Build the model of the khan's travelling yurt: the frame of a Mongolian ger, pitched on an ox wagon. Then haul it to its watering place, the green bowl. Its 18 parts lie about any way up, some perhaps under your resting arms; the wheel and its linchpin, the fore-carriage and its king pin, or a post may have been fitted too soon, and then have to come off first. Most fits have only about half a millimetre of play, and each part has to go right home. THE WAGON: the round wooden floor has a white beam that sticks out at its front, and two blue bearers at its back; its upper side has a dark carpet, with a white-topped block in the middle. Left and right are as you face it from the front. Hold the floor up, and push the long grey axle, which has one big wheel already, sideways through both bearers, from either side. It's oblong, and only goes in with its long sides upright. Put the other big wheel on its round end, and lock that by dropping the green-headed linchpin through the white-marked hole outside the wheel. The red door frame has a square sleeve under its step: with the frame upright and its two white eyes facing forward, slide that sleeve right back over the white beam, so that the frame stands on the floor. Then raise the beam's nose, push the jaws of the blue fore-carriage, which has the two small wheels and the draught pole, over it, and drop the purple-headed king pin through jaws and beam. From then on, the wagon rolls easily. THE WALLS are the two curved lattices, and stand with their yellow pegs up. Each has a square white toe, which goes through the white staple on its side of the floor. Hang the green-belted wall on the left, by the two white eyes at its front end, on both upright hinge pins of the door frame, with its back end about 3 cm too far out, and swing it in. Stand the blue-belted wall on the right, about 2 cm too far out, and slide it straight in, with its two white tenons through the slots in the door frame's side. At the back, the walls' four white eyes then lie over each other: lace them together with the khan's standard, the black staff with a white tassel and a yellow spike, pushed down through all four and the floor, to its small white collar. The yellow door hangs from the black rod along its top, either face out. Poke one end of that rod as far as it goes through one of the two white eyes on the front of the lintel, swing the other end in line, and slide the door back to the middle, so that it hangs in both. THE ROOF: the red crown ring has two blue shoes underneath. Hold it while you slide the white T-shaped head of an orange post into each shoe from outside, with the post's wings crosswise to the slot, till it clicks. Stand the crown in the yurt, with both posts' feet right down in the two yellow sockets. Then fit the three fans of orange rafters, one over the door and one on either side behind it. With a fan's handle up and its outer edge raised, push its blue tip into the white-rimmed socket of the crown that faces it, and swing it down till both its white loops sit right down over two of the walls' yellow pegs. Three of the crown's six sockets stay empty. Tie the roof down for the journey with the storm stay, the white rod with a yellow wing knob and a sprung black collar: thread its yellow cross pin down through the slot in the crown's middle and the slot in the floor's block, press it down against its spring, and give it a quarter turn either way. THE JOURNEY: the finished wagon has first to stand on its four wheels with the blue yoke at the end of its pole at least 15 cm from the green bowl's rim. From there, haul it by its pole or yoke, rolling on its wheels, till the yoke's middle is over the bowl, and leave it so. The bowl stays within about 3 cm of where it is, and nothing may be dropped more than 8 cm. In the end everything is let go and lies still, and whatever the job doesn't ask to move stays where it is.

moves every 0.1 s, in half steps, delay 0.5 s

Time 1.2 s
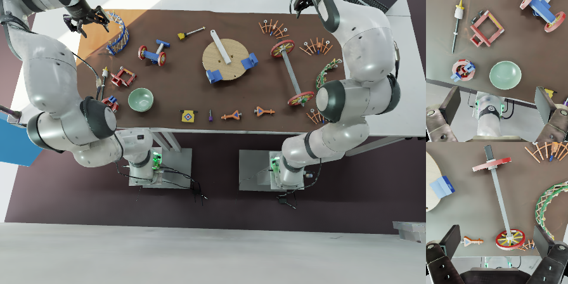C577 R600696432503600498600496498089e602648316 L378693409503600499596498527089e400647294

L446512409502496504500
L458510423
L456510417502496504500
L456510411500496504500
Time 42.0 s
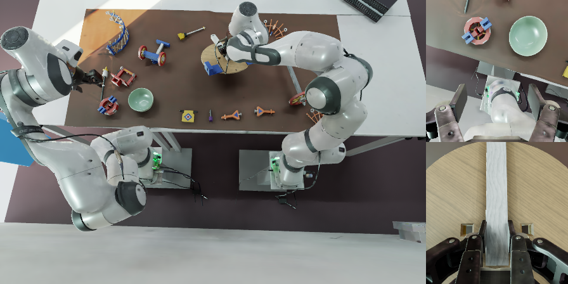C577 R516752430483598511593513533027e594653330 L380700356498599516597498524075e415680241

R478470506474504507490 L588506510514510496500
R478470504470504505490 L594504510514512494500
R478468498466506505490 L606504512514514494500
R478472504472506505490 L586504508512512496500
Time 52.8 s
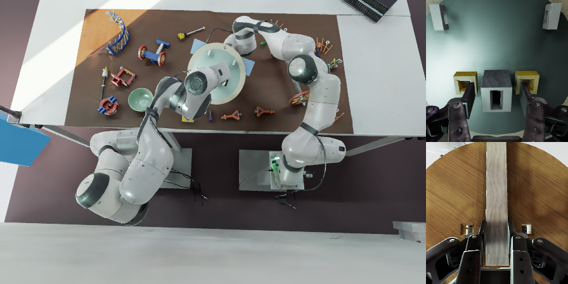C577 R501727384468461414593507463027e598703374 L501721381518580557592507461056e420675246

L496500498500498500467
L496500498
L496500498
L496500498
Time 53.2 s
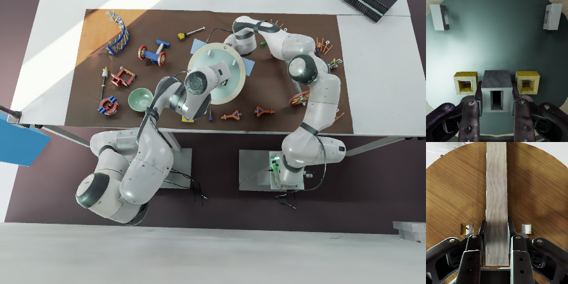C577 R501727384468461414593507463027e598703374 L501721381518580557592507461033e420675246

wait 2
R500500500500502500514
R502500502
R502500502500502500526
R500500504500502498519 L500496504
R500502504500502498512 L502490506
L504488506
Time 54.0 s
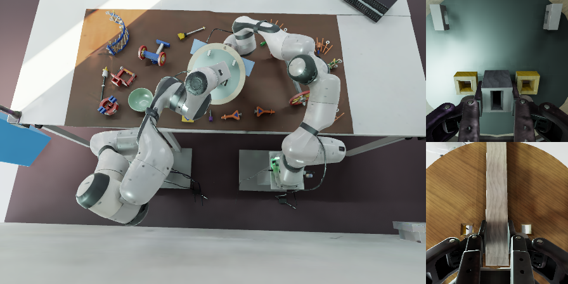C577 R501727384469460414593507463031e598703374 L500721381517581556592507462033e420675246

R506512522 L504488506
R509520538 L504490506
R511522540 L502492506
R513524548 L502494504
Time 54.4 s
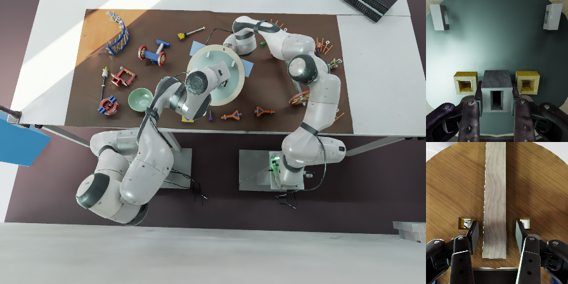C577 R502727384469460414592508463053e598703374 L500722380516582555592507462033e420675246

R511526548
R509528546
R507530542496494498500
R503530536498494496500
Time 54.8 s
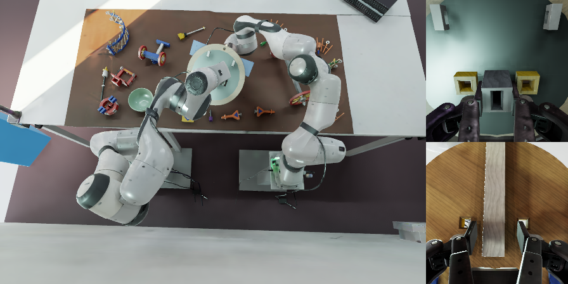C577 R503728386467461414592508461053e598703374 L500721380517581557592507462033e420676246

R501530532498494496500
R499530530498494496500
R499528528498494496500
R499528526500494496500
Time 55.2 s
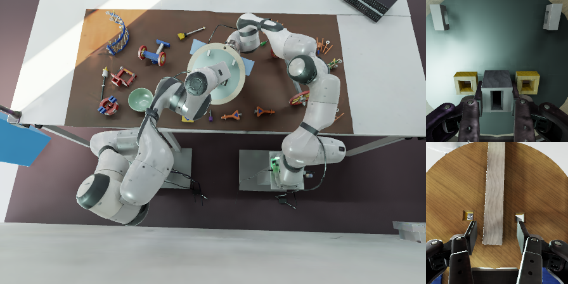C577 R506729392466461414591509460053e598707375 L500721381517580557592507462033e420676246

R498526522500494496500
R496524516500494496500
R494522512498494496500
R494520508498494496500
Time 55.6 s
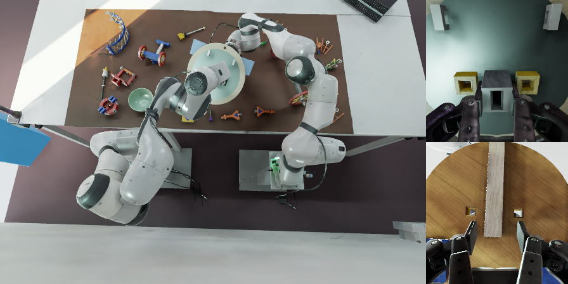C577 R506730395466460415591509460053e598710376 L500721381517580557592507462033e420676246

R496520508498494496500
R496520508498494496500
R496518510
R496512512
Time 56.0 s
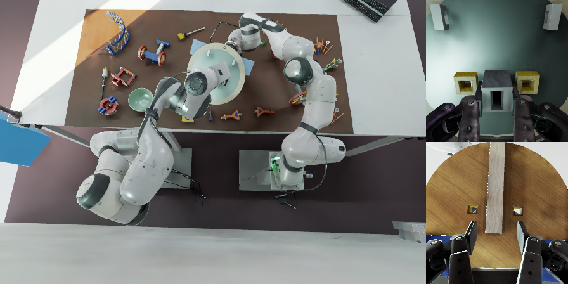C577 R507731396466461415591509460053e597712376 L500721381517580557592507462033e420676246

R500504512
R502498510
R504494506
R502492502
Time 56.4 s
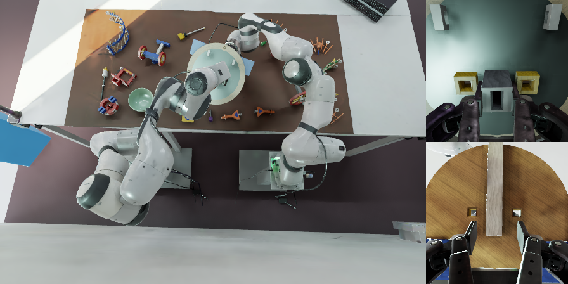C577 R506733396468460414592507463053e596715377 L500721381517580557592507462033e420676246

R500494498
R500496496
R500496494
R500496494
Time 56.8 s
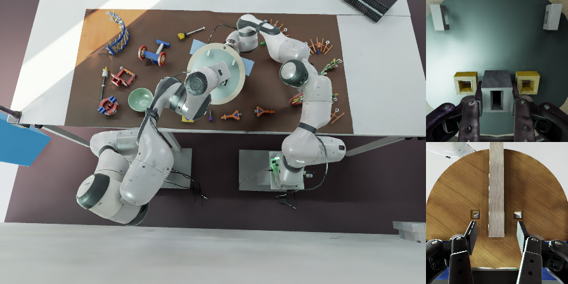C577 R506734398468460414592507462053e594717377 L500721381517580557592507462033e420676246

R498496494
R498496494
R500496494
R500496494
R500498496
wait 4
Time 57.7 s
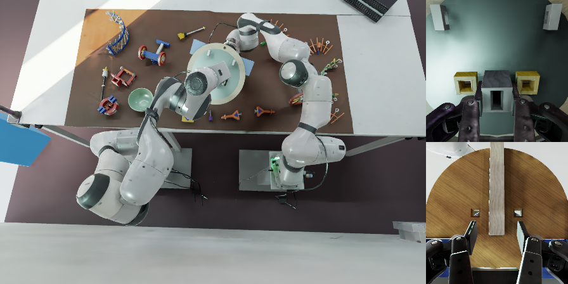C577 R506733398468460414592507463053e594717377 L500721381517580557592507462033e420676246

hold
hold
hold
hold
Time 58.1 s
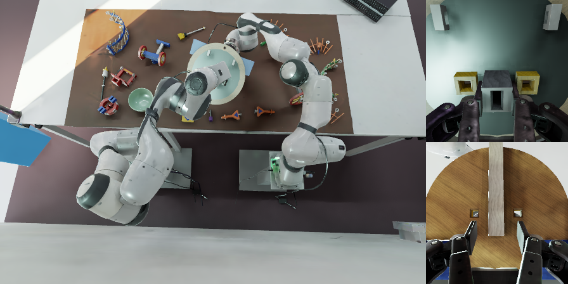C577 R506733397469460414593507463053e594716377 L500721381517580557592507462033e420676246

hold
hold
hold
hold
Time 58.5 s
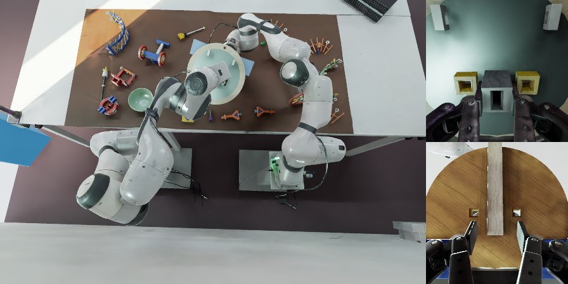C577 R506733397468460414593507463053e595716377 L500721381517580557592507462033e420676246

L500500498500502502490e496498500
L498502490498508506490e490496502
L496502476494518512490e480490502
L493504460490530518490e466484503
L491506438484540524490e448476505
L488508422479550528490e434470511
L484512410475560532490e424462516
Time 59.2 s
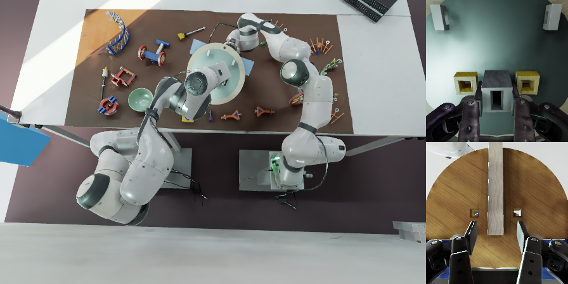C577 R506733397468460414592507462053e595716377 L500721381517580557591509461033e420676246

L480518404471568535490e417456526
L472522399469576537490e415452534
L466526397465582537490e415448542
L460526395465586537490e417448548
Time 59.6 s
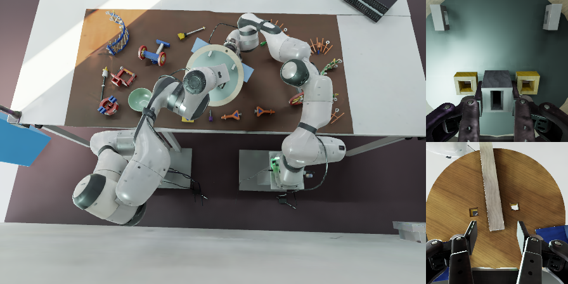C577 R506733397468460414592507462053e595716377 L497720375516584551580519444033e414674246

L454526397463588535490e419450554
L450524399463588533490e423452558
L448524401461588531490e429454563
L446522407463586529490e437456563
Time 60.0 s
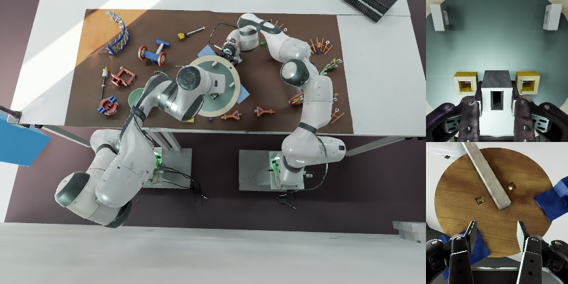C577 R506733397468460414592507462053e595716377 L491721362515593535550524416033e403670248

L446520413463580527490e445460563
L450516423466574523490e453464561
L453514431468566521490e461468559
L459510441470556517490e469470553
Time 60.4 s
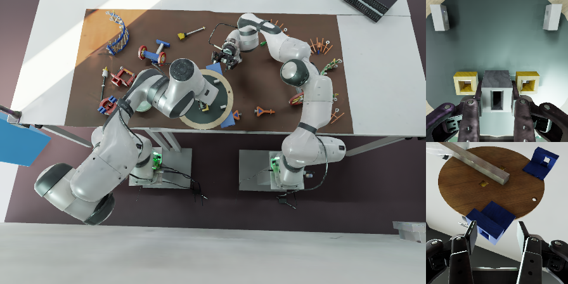C577 R506733397468460414592507462053e595716377 L484723350510598517511516402033e394666252

L469506449474544513490e479474546
L481504462480532512490e487480538
L491502472486520508490e495484528
L498500476490510508490
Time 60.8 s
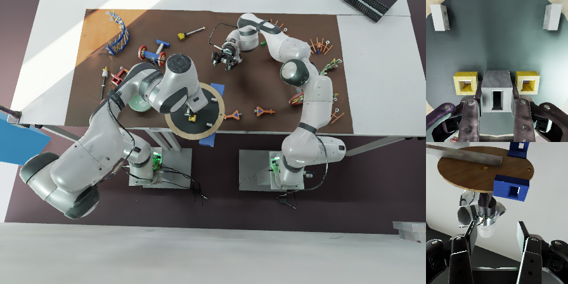C577 R506733397468460414592507462053e595716377 L474725340501600500468500405033e385662259

L500498480492506506490
L500498480492504506490
L500498480492504506490
L502496484492504506490
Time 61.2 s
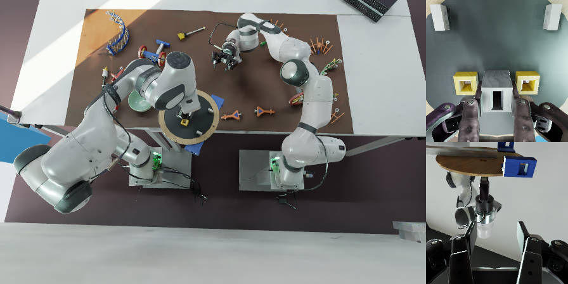C577 R506733397468460414592507462053e595716377 L470726337497600494455493411033e382661262

L504494490494502504490
L506494496
L504496500
hold
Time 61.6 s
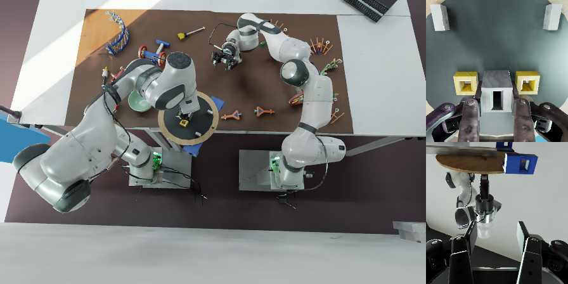C577 R506733397468460414592507462053e595716377 L470727335496600492454491412033e382660263

hold
hold
L498530500
L498556500
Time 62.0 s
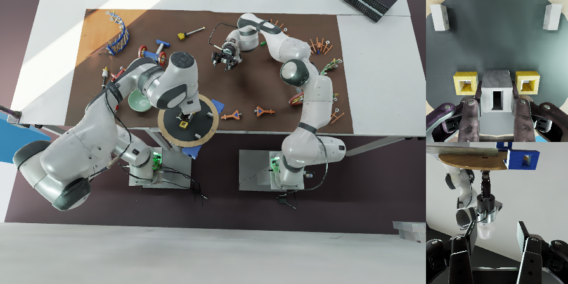C577 R506733397468460414592507462053e595716377 L471726334494599489453488413033e382659265

L498576500
L502576500
L504574500
L506564498
L506558498502498494490
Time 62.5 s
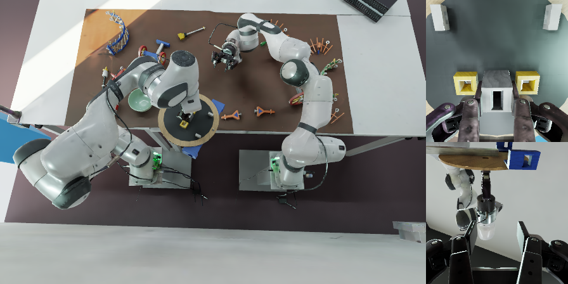C577 R506733397468460414592507462053e595716377 L470728334493599489453487413033e383658265

L508552496502498494490
L508546496502498492490
L510542494502498492490
L510540494500498492490
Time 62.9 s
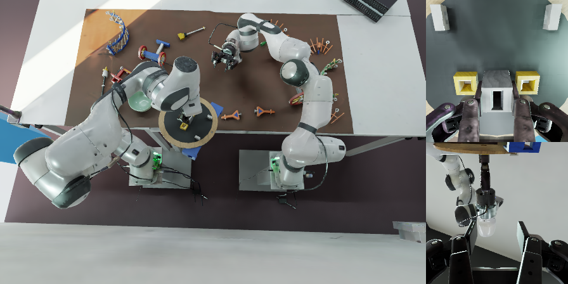C577 R506733397468460414592507462053e595716377 L469736334491599489453486413033e383658266

L510538494500498492490
L508538496500498492490
L508534496500498492490
L508528496500498492490
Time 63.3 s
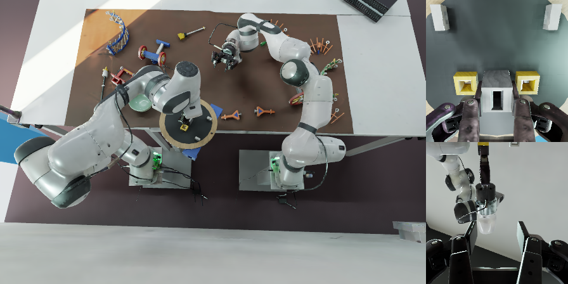C577 R506733397468460414592507462053e595716377 L469740335491599490453487413033e383658266

L510524496500498492490
L510520496500498492490
L510520496500498492490
L504516496
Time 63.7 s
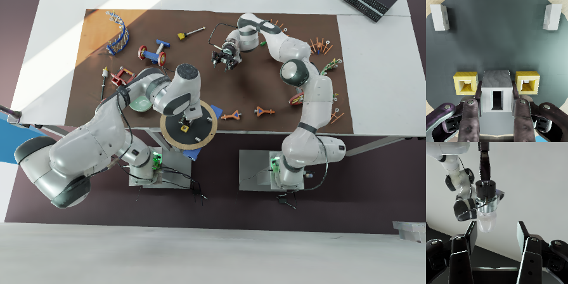C577 R506733397468460414592507462053e595716377 L469743335491599490453487413033e383658266

L500510498
L498504500
L498498502
L498494502
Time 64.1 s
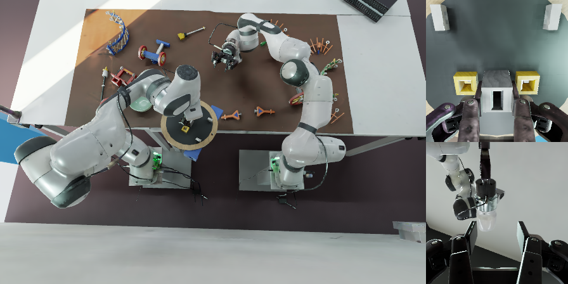C577 R506733397468460414592507462053e595716377 L470745334493599489453487412033e383658266

L496494502
L496494502
L496496502
L496498502
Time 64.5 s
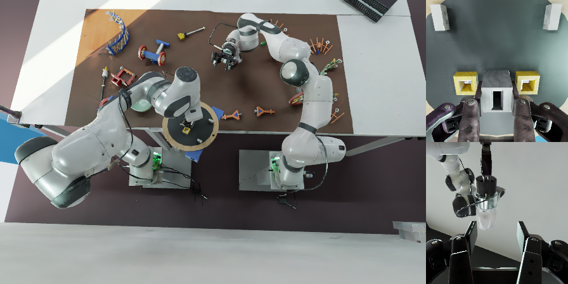C577 R506733397468460414592507462053e595716377 L471747334494599489453487412033e383658266

L496500500
hold
R506478488508498498500
R510456476514496498500
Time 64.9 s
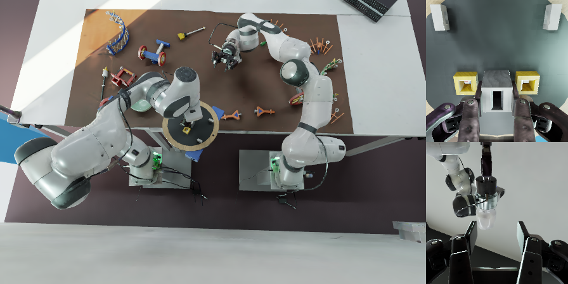C577 R506733397468460414592507462053e595716377 L471746334495599490453489412033e383658265

R517458472526492497500
R521468466536490495500
R529496471546486491506
R532518477550484491506
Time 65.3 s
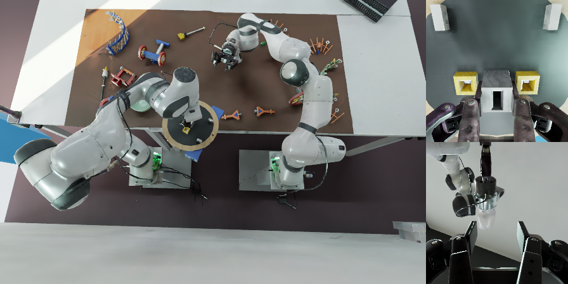C577 R506733397468461414592507462053e595715376 L470746334495599490453489412033e383659265

R534538491552482491508
R536548503552482491500
R540554515552480491500
R544554521552480491500
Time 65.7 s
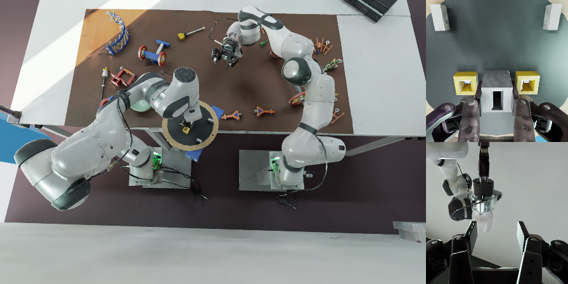C577 R507728396469474408593511466053e594709375 L470746334495599490453489412033e383659265

R549550529552480491500
R553546533552482491500
R561540539552482491506
R567534541552482489506
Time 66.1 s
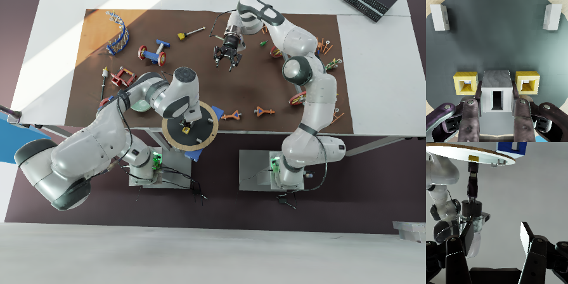C577 R511733395475501403596515475062e592703374 L470746334495599490453489412033e383659265

R573526547554482489507
R575522552554482489500
R579516556554484489500
R585512556552484489500
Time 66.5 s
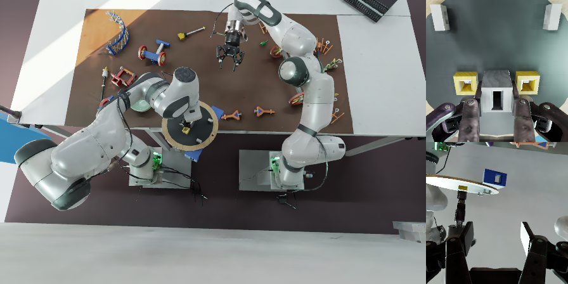C577 R518740400483527405598517487062e589700372 L470746334495599490453489412033e383659265

R569510537536488491500
R573508531534488489500
R581508534532488489500
R579510534530488491500
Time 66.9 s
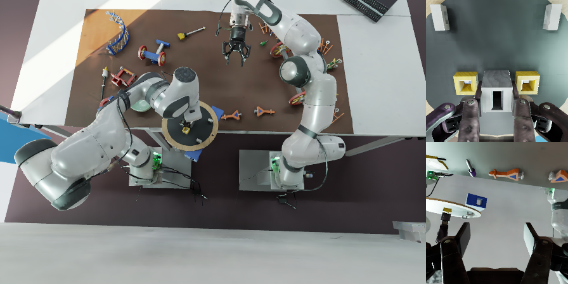C577 R527743408491552415599515499069e589693369 L470746334495599490453489412033e383659265

R587504536530488491500
R591502540530490491500
R593502540532490491500
R595500542530490491500
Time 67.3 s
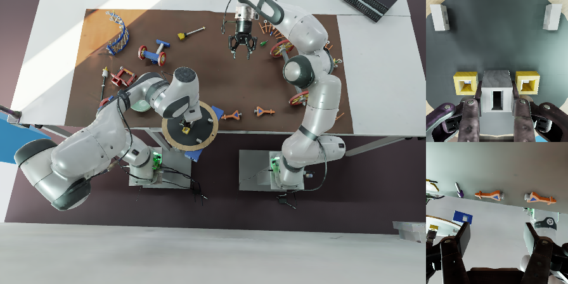C577 R537743417497571429599512507069e591684365 L470746334495599490453489412033e383659265

R597500542530488489500
R599500542528488489500
R576504526520492490500
R573506527518492490500
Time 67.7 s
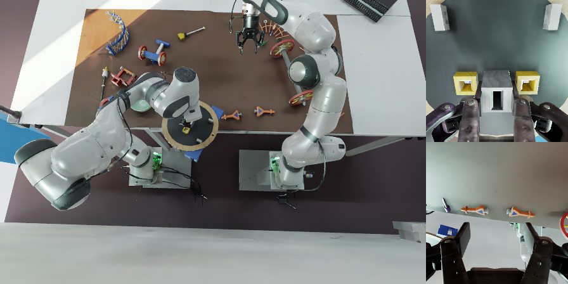C577 R546742425500580440599509512069e593679361 L470746334495599490453489412033e383659265

R577508534520492490500
R587510544522492490500
R573508529516494492500
R575510532514494492500
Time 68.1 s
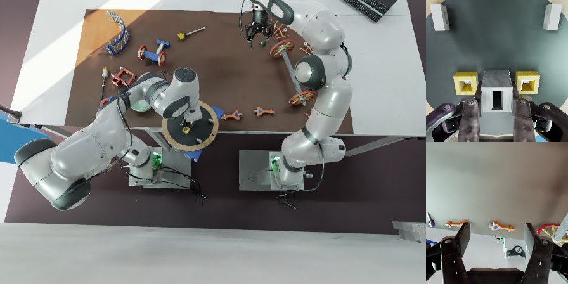C577 R558740434505589454598504517069e597673357 L470746334495599490453489412033e383659265

R577514536516492492500
R583518546518492490500
R567518531512494492500
R565524531508496492500
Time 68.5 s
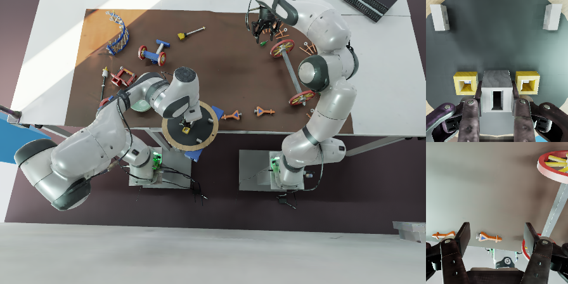C577 R568740441507593463598500520069e599670354 L470746334495599490453489412033e383659265

R565532537508496492500
R569542549508496494500
R567560553506496494500
R563574555
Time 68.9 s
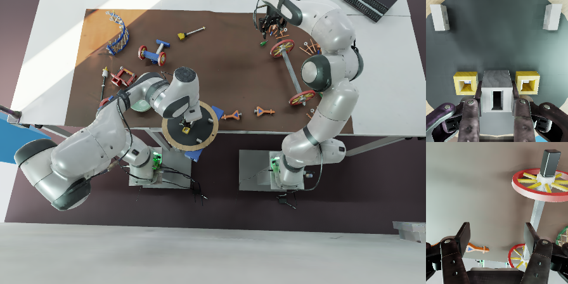C577 R576741448509595471598497522069e601669354 L470746334495599490453489412033e383659265

R555578553
R539564545
R529558537
R523552528
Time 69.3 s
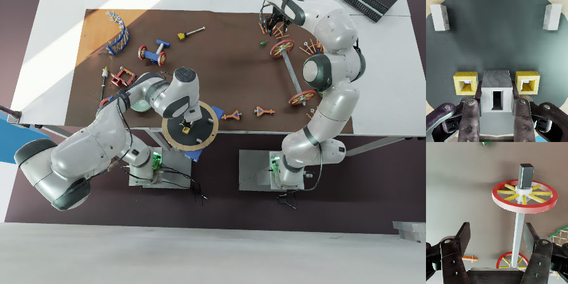C577 R585743454511596476597494523069e603670355 L470746334495599490453489412033e383659265

R522548522
R520544518
R518540516
R518536514
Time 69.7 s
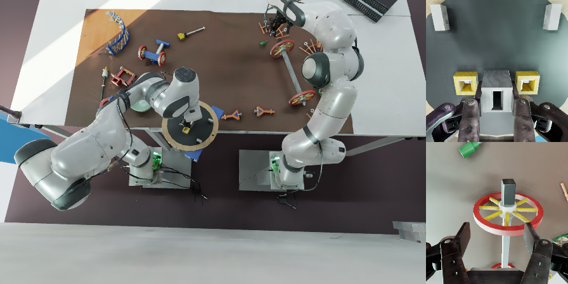C577 R591753459512596476597494523069e604674359 L470746334495599490453489412033e383659265

R518534512
R518532512
R518534512
R516532510
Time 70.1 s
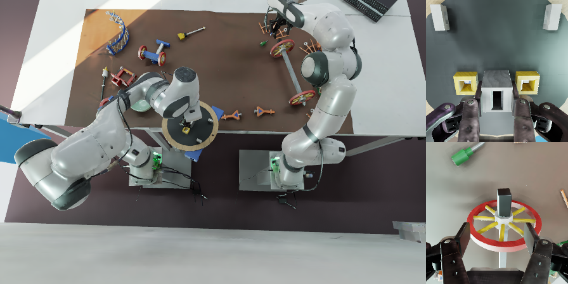C577 R593758461512596476597494523069e605677361 L470746334494599490453488412033e383659265

R514526508
R512522508
R512518506
R512516506
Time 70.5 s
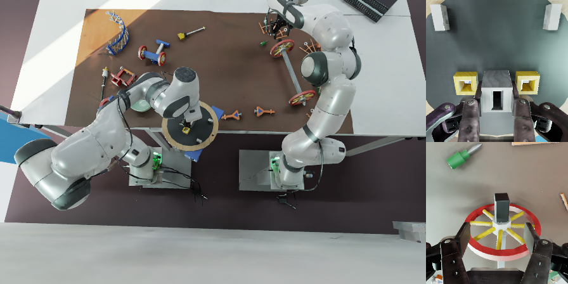C577 R594760462512596476597494523069e605678361 L470746334494599490453488412033e383659265

R512516506
R508516506
R504512506
R500506504
